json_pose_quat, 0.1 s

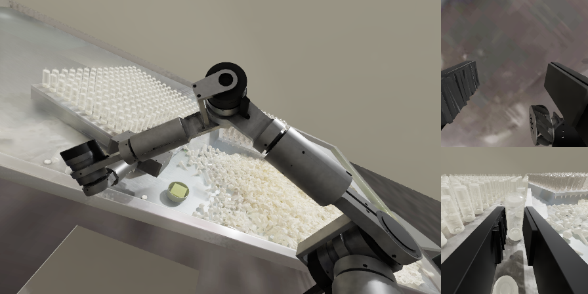R 795 -373 87, 60 -78 -15, -79 -61 0, 17. L 447 445 -427, 31 0 -95, -3 -100 -1, 72. Base. Head -46 41. Camera 322 -22 478, 50 -72 -49, -59 -69 41
{"right": {"position": [0.795, -0.373, 0.087], "rotation": [0.288, 0.678, -0.336, 0.587], "gripper": 0.017}, "left": {"position": [0.447, 0.445, -0.427], "rotation": [0.003, -0.988, 0.015, -0.156], "gripper": 0.072}, "base": [0.000, 0.000, 0.000], "head": [-0.802, 0.715]}

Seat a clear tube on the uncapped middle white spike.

{"right": {"position": [0.796, -0.374, 0.086], "rotation": [0.288, 0.679, -0.337, 0.586], "gripper": 0.011}, "head": [-0.799, 0.714]}
